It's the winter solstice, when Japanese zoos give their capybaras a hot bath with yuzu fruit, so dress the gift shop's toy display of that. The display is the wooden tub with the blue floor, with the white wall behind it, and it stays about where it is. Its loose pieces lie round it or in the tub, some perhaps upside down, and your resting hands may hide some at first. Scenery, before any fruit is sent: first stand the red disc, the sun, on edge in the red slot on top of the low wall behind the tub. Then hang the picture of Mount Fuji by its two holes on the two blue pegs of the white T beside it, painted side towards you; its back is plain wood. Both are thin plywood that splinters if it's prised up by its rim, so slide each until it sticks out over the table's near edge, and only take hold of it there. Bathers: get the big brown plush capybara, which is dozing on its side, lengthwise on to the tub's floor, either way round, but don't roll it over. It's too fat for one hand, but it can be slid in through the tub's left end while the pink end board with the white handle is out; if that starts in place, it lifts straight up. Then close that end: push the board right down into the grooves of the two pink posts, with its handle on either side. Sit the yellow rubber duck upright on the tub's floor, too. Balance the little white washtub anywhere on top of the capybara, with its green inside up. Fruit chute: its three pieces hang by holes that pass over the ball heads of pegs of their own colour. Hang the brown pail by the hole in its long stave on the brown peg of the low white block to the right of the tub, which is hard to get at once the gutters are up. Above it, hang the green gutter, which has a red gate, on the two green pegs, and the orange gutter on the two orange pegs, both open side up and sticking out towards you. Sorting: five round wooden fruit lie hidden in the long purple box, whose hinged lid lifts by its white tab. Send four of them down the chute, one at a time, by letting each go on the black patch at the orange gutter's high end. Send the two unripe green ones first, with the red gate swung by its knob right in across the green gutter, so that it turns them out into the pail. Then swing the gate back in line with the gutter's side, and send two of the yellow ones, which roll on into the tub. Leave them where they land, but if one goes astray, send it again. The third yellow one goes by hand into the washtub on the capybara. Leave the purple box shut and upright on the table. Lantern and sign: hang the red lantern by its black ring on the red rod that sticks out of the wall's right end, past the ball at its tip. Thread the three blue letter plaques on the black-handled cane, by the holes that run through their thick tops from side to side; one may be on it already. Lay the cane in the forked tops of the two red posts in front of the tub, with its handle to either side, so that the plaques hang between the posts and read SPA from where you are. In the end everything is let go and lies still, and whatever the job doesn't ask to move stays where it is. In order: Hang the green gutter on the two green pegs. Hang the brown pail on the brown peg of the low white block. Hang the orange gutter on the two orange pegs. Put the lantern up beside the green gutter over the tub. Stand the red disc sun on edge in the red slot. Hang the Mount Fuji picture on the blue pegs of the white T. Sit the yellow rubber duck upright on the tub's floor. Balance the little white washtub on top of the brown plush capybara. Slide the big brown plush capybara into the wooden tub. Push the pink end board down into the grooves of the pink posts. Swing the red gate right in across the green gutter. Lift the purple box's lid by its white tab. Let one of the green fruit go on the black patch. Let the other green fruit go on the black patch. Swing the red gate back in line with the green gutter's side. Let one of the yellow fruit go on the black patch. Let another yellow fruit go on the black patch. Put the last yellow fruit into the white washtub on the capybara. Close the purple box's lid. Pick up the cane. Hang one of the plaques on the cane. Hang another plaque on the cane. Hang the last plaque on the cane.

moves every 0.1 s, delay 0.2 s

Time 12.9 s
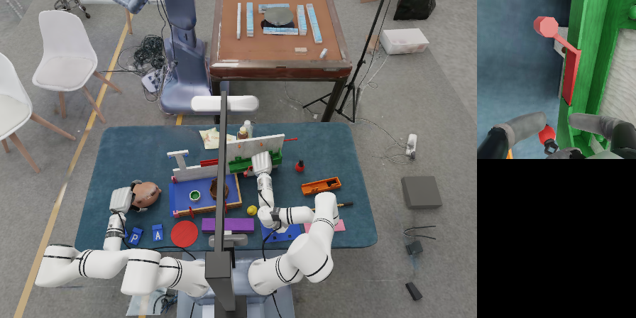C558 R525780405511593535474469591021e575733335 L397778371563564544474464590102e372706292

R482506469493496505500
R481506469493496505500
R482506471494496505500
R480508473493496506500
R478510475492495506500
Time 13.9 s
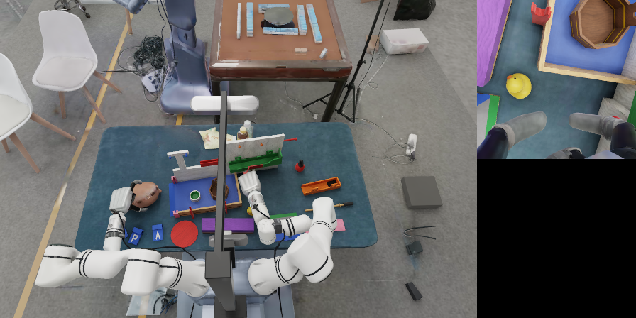C558 R505788382489599512465485592021e574736333 L397778371563564544474464590102e372706292

R475517503492495507500
R478515503493496506500
R479515508494496505500
R477517510493495505500
R479516510493496505500
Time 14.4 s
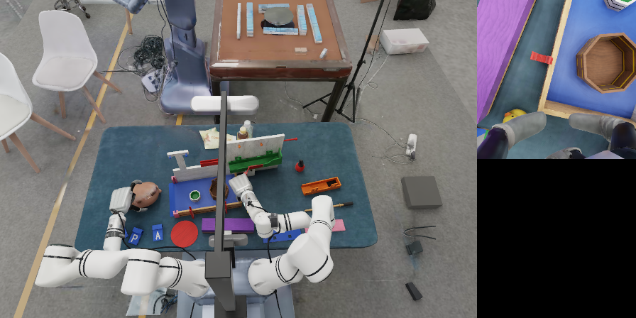C558 R494796382479598499459492591021e572736334 L397778371563564544474464590102e372706292

R485511509495497504500
R488509507496498503500
R488508506497498503500
R490507505498498503500
R492505504498498502500
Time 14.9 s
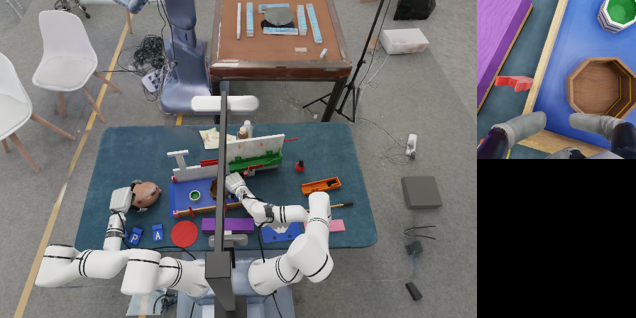C558 R486803386473596488454498589021e569734337 L397778371563564544474464590102e372706292

R494504504498499502500
R494503504498499502500
R494504503
R493504503498499501500
R495503502
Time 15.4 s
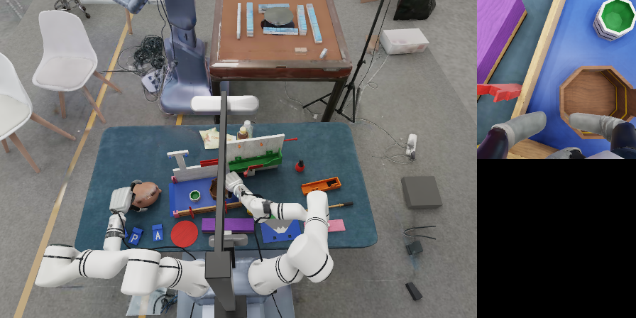C558 R483805388471595485452500588021e568734338 L397778371563564544474464590102e372706292

R498501502
hold
hold
hold
R497505500500499501500
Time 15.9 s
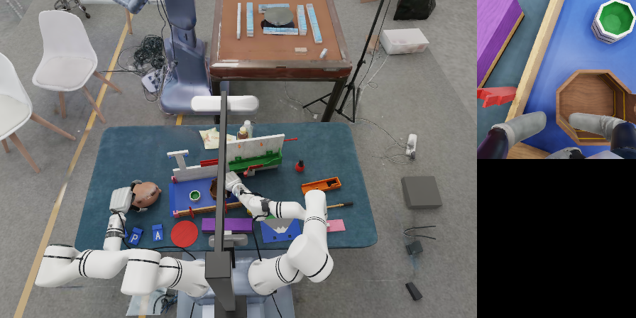C558 R482806388471594484451500587021e566734338 L397778371563564544474464590102e372706292

R497511500
R498516498
R498516498
R498513498
R499510499
R500506499
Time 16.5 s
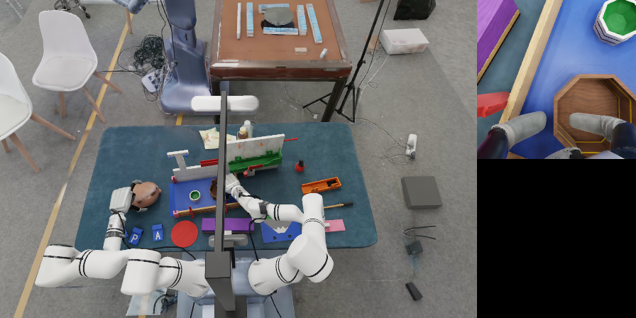C558 R480812388470594483451500587021e564737336 L397778371563564544474464590102e372706292

R500506499
R500507500e497498503
R500508499e496497504
R500508500
R501506500
